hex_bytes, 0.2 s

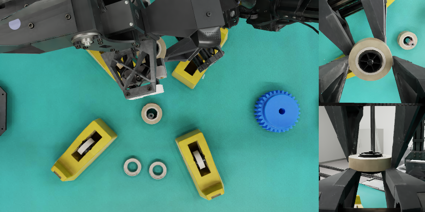R -13 491 102, -76 -37 -54, -59 1 81, 22. L -18 467 99, 25 97 5, 22 -1 -97, 47. Camera 722, 0 100 2, 100 0 0

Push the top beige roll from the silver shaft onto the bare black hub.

7EF8037F1800800800FFF8237F77B17F68277FEF67
